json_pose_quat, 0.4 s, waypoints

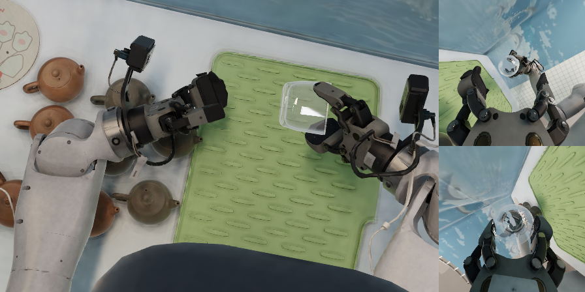R 453 -66 174, 50 77 -39, -45 -15 -88, 77. L 434 68 187, 47 -86 21, -53 -8 84, 105. Camera 179 18 1012, 22 5 -97, 22 -98 0
{"right": {"position": [0.453, -0.066, 0.174], "rotation": [0.546, -0.755, 0.354, -0.074], "gripper": 0.077}, "left": {"position": [0.434, 0.068, 0.187], "rotation": [0.677, 0.628, -0.008, 0.383], "gripper": 0.105}}

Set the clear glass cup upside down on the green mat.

{"right": {"position": [0.445, -0.051, 0.178], "rotation": [0.595, -0.717, 0.361, -0.047], "gripper": 0.066}, "left": {"position": [0.436, 0.058, 0.186], "rotation": [0.677, 0.628, -0.008, 0.384], "gripper": 0.104}}
